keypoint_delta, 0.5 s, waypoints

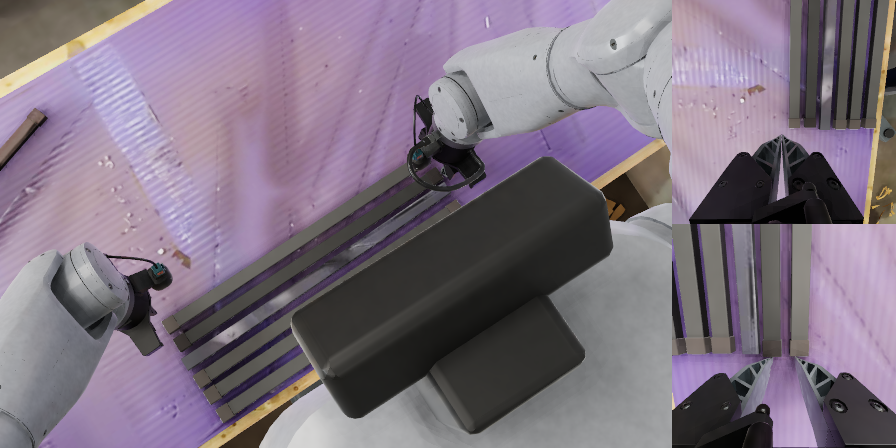R 155 1131 327, -7 100 -5, -56 0 83, 26. L -264 1063 98, 7 100 5, 56 0 -83, 0. Camera 1147, 0 98 20, 100 0 0

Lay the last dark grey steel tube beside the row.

R503493504485500521513499478 L509511507500500499500500499
